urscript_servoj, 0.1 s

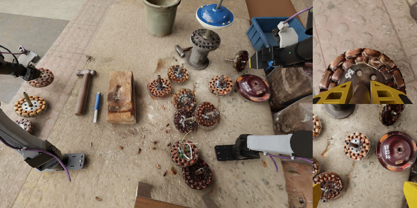R joints -12 76 97 -82 -5 -12, 275 -443 320, 48 -1 -88, 2 -100 2, 93. L joints 30 114 87 -37 23 58, 443 578 113, 55 -14 -82, -50 -84 -19, 16. Camera -82 -3 716, 45 -4 -89, -6 -100 2
servoj([-0.2042, 1.3326, 1.6901, -1.4383, -0.0880, -0.2044]) # right
rq_move(0) # right
servoj([0.5161, 1.9903, 1.5179, -0.6403, 0.4036, 1.0116]) # left
rq_move(210) # left

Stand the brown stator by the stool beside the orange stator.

servoj([0.5162, 1.9906, 1.4762, -0.5884, 0.4036, 1.0061]) # left
rq_move(255) # left
